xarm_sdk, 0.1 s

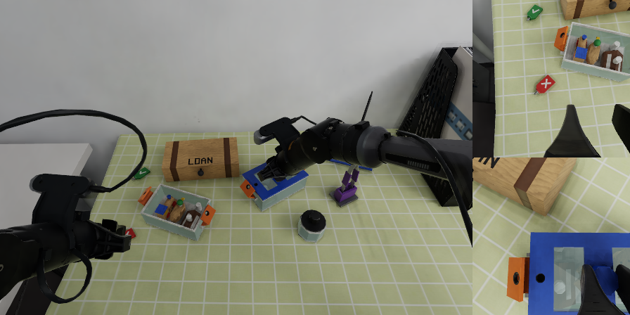R 422 -37 72, 43 26 -87, 52 -85 0, 24. L 222 270 162, 56 -7 -82, -12 -99 0, 36. Camera 13 42 567, 67 2 -74, 0 -100 -3
right.set_servo_cartesian([421.8, -36.7, 72.2, 180.0, -30.0, 31.3])
right.set_gripper_position(203)
left.set_servo_cartesian([221.6, 270.3, 162.3, 179.9, -34.6, -6.8])
left.set_gripper_position(310)

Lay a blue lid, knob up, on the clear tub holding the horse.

right.set_servo_cartesian([422.4, -37.0, 68.3, 180.2, -30.1, 30.8])
right.set_gripper_position(97)
left.set_servo_cartesian([221.7, 270.2, 162.4, 179.9, -34.6, -6.8])
left.set_gripper_position(323)
